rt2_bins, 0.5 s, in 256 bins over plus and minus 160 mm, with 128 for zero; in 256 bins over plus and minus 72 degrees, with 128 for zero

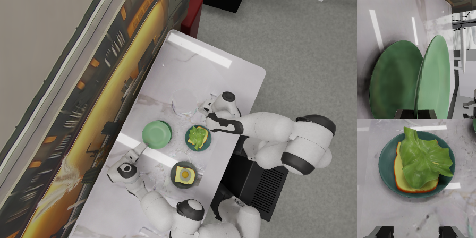R 349 -261 125, 4 34 -94, 99 -12 0, 40. L 654 49 106, -31 -80 -51, -17 -48 86, 3. Camera 483 -63 1361, 4 -9 -99, -92 -40 0

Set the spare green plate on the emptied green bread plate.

0 128 128 128 128 128 128 124 128 128 128 128 128 128 249
